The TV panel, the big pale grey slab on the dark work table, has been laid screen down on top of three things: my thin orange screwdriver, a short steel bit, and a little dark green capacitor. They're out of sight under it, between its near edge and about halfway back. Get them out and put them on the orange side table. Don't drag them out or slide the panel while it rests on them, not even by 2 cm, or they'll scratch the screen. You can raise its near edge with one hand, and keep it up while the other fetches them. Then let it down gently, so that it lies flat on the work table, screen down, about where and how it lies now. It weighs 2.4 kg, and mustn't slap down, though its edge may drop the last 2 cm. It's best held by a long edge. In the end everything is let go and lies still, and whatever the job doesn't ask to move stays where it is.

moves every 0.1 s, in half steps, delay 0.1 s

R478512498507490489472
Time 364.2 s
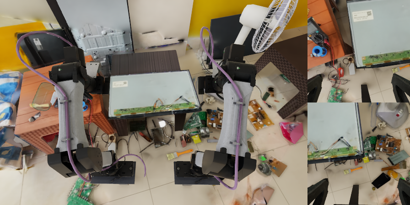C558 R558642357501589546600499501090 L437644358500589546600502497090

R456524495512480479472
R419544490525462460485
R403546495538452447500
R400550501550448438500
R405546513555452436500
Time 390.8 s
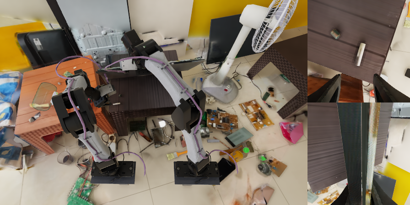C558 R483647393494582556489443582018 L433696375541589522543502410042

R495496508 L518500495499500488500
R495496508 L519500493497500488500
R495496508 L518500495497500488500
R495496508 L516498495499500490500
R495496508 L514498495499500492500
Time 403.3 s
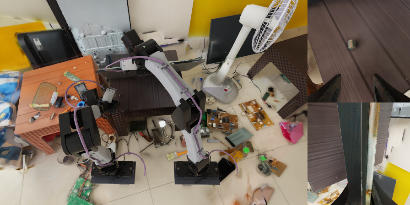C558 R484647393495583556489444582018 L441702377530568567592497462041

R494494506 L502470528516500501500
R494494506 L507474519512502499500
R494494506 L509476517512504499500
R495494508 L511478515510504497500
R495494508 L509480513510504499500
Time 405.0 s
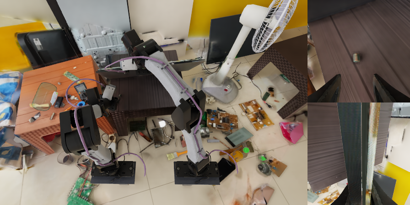C558 R484647393495583556489444582018 L441699382529562573593499464041

R495494508
R495494508
R495494508
R494494506
R495494508 L505514514498496500500
R494494506 L510522527
R494494506 L511530535500492502500
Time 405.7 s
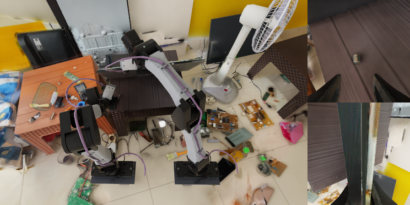C558 R484647393495583556489444582018 L442699383529562573593499464041

R492494507 L504532532500490502500
R494494506 L498526528500490502495
R495494508 L496520528502492502495
R495494508 L496518526502494502500
R494494506 L498520524
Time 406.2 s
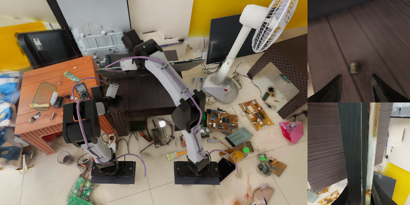C558 R484647393495583556489444582018 L444703387528563573594499465037

R494494506 L499520520
R494494506 L499520520
R495494508 L499520518
R494494506 L499516514
R494494506 L497514510
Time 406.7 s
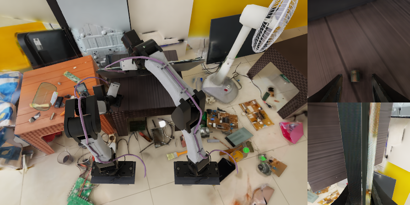C558 R483647393495582556489443582018 L445704390527563573594499466037

R494494506 L497512508
R494494506 L496512506
R494494506 L496514504
R494494506 L496516504
R494494506 L496514502
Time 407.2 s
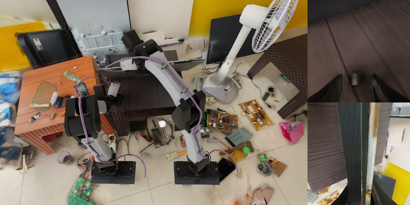C558 R484647393495582557489443582018 L445705391527562574594500466037

R494494504 L498508502
R494494504
R494494504
R494494504 L500504498
R494492504 L500504496
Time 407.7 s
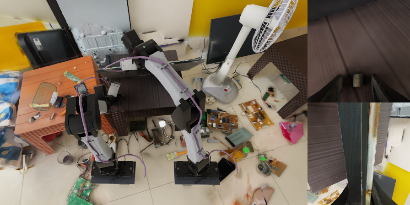C558 R483647393495582557489443582018 L444706392525562574595500467037

R494492504 L500504496
R494492504 L500504496
R494492504 L500504496
R496492504 L500504496
R496492504 L500502496
R496492504 L500502496
R496494504 L502504496498500500463
R496494504 L502502498498500500463
R496494504 L502504496498500500484
R496494504 L500504496498500500490
R496494504 L500502496498500500490
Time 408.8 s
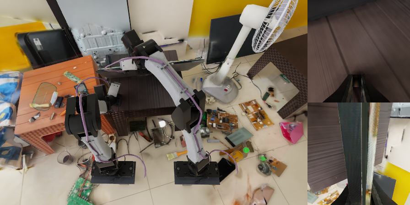C558 R483647393494582557489443582018 L444706392525562574595500467011

R496494504 L500502498498500500490
R496494504 L502502496
R496494504 L500502498
R496494506 L500502498
R496494506
R496494506 L500502498
R496494504
R496494506 L500502498
R496494506 L500502498
R498494506
R496494506
R496494506
R498494506
R496494504
R496494504 L498484494
R496494504 L493466488
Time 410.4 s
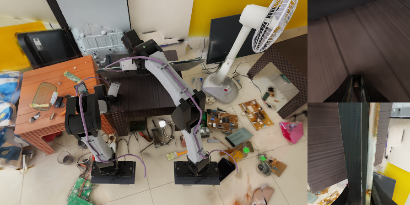C558 R483647393494582557489443582018 L444706392525563574595500467011

R498494504 L467458464500496500490
R496494504 L442448448506494502490
R496494506 L408450423510488501490
R496494506 L396460401510488501490
R498494506 L394460396508486501490
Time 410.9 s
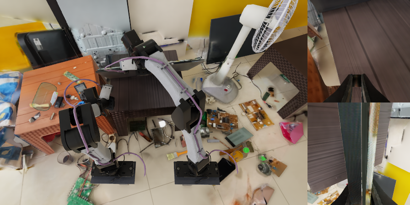C558 R483647393494582557489443582018 L433701381519566573597498476011

R496494504 L396454397510488501490
R496494506 L397448407510488503490
R496494506 L395450410510488503490
R496494506 L383456435508488503490
R496494506 L367452460512488505490
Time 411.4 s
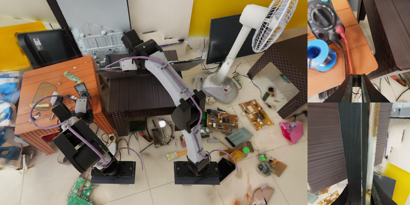C558 R483647393494582556489443582018 L407695358504567574600496498011

R496494506 L351460493513488507490
R496494506 L344476510513486507490
R496496506 L341488514511486507490
R496496506 L332492509511484511490
R496496506 L325494499513484513490
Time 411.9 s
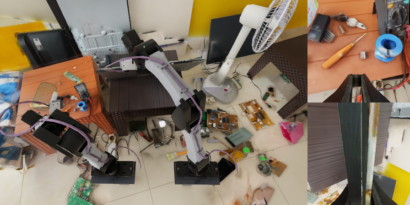C558 R483647393494582556489443582018 L380694354494567574599494513011

R496496506 L325498493511486513490
R496496506 L343502492511494513490
R496496506 L361506492511500513490
R497496508 L408518497511506511490
R497496508 L442528502511508509490
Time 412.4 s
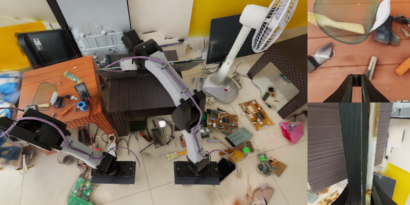C558 R483647393494583556489444582018 L347698350484567573597496525011

R497496508 L473528508511508507490
R497496508 L481518511511508509490
R497496508 L477500512511508515490
R497496508 L479498512509506515490
R497496508 L481500509509504513490
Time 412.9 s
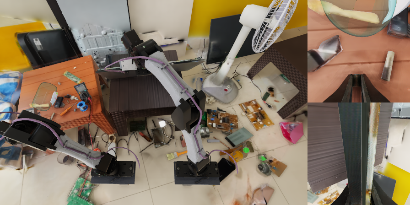C558 R483647393494582556488444582018 L343705349485566574597495524011

R497496508 L481500509509504511490
R497496508 L484500507509504509490
R497496508 L484500507507504510490
R497496508 L486500507507504508490
R497496508 L486500507507504508490
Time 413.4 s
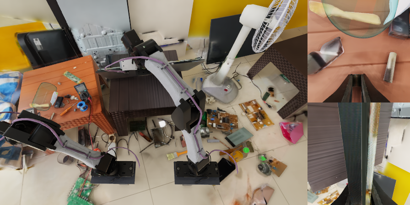C558 R483647393494582556488443582018 L342705350485565574597496524011

R497496508 L486500505507502508490
R495496508 L490500503504502506490
R495496508 L492500503
R494496506
R494496506
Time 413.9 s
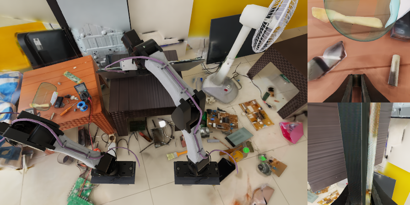C558 R483647393495582556488443582018 L340705351484562577598498522011

R494496506
R494496506
R492496507
R492496507
R492496507 L500502498498498500522
R492496507 L500500498498498500522
R492496507 L500500498498500500518
R492496507
